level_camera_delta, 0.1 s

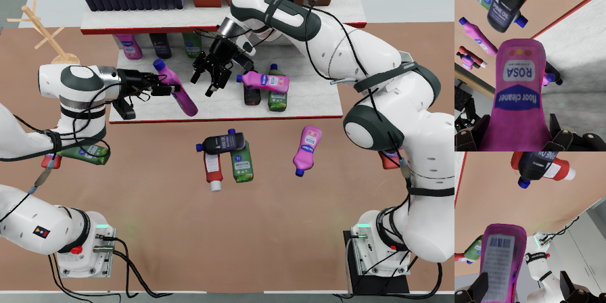R -93 742 504, -54 55 -63, 58 -30 -76, 89. L -175 729 517, 78 52 34, -58 42 70, 75. Camera 1044, 0 93 36, 100 0 0

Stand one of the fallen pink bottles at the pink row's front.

R546510525501520494499 L465501522488495485461
